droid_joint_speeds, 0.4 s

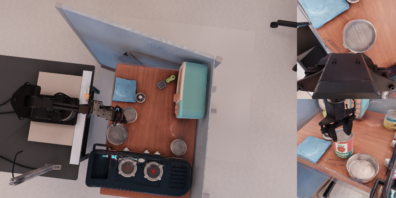R joints -2 -8 33 0 61 -64, 245 -9 123, 5 1 -100, 87 -49 4, 34. Camera 371 -47 1155, -1 12 -99, 99 10 0

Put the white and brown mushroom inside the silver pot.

[0.60, 0.67, -0.74, 0.00, 0.04, 1.84, 0.25]
